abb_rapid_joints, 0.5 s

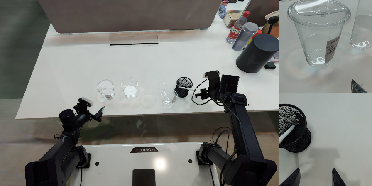R joints -13 62 49 -36 -12 -17, 308 -330 152, 65 9 -75, 16 -99 2, 35. L joints 12 57 5 27 38 15, 276 250 78, 82 -46 -35, -48 -88 3, 88. Camera -101 2 866, 49 1 -87, -2 -100 -2
T_ROB_R: MoveAbsJ [-12.7,62.4,49.2,-35.6,-12.4,-17.1], vmax, fine, tool0;
T_ROB_R: g_MoveTo 35.4;
T_ROB_L: MoveAbsJ [11.7,57.1,4.8,27.2,38.2,14.8], vmax, fine, tool0;
T_ROB_L: g_MoveTo 87.8;

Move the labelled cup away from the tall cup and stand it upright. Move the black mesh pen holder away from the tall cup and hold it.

T_ROB_R: MoveAbsJ [-6.1,93.1,85.0,-62.5,-5.7,-21.1], vmax, fine, tool0;
T_ROB_R: g_MoveTo 34.2;
T_ROB_L: MoveAbsJ [12.0,57.6,4.9,29.1,39.3,15.6], vmax, fine, tool0;
